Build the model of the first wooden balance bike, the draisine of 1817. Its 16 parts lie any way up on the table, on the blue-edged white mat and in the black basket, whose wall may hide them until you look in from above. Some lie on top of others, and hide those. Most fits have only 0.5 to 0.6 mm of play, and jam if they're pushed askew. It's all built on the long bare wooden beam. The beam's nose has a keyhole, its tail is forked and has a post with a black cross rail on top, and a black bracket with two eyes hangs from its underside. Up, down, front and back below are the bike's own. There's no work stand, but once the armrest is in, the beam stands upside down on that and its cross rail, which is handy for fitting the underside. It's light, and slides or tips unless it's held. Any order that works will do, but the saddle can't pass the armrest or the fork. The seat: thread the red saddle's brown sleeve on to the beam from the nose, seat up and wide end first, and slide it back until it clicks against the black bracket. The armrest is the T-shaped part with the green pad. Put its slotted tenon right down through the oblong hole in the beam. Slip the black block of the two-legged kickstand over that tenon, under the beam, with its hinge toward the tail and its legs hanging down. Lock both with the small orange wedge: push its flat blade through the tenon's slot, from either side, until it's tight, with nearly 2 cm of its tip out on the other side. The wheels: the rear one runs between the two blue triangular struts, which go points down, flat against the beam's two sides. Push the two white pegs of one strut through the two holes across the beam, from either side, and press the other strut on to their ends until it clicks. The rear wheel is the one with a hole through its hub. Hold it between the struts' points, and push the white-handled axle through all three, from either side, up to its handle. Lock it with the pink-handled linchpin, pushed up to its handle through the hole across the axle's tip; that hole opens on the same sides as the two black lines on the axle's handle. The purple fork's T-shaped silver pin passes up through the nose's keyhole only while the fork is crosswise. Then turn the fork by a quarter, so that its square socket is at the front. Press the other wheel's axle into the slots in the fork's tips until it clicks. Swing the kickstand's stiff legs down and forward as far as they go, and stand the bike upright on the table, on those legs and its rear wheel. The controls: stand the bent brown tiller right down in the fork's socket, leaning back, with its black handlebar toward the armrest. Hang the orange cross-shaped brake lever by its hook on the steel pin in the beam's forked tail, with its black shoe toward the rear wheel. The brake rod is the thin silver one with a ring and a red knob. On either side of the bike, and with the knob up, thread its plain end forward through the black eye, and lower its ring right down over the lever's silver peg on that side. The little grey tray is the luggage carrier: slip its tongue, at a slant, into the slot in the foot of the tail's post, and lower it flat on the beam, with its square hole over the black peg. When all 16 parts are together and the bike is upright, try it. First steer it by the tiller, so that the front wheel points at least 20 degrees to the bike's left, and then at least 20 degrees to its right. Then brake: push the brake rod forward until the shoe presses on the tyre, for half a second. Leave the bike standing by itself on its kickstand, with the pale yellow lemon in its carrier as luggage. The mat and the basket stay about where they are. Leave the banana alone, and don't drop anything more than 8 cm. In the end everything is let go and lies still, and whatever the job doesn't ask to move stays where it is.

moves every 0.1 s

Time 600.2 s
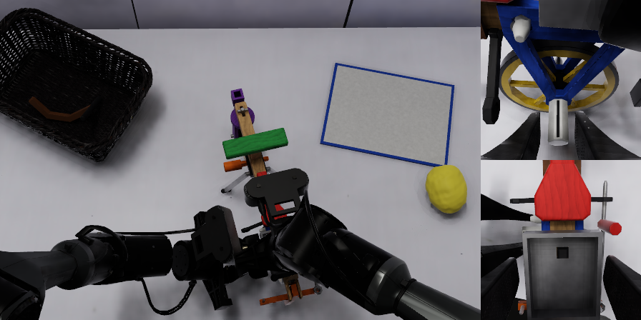C566 R513701308494597525597500524062 L504722309580557519525497403025

L473485488500501502500
L466487482499502504500
L472492481499503504500
L477496501501498505500
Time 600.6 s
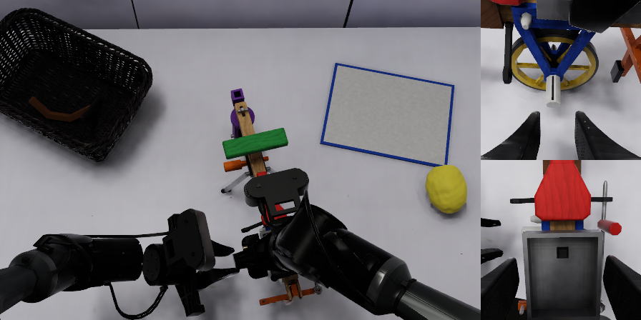C566 R513701308494597525597500524062 L495717306579558518524498403025

L480499522504493506500
L482500532505490507500
R500493498 L482500541506488507500
R500486496 L483499546506487507500
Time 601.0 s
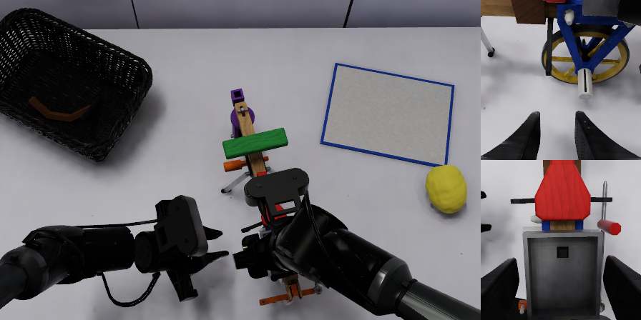C566 R513700308493596526597501524062 L490716316574561529532506406025

R500481494 L483498549506486506500
R495479496497501503500 L482498550506485505491
R490479498495502506500 L480499549505484505491
R486480500493502509500 L479500548504484506495
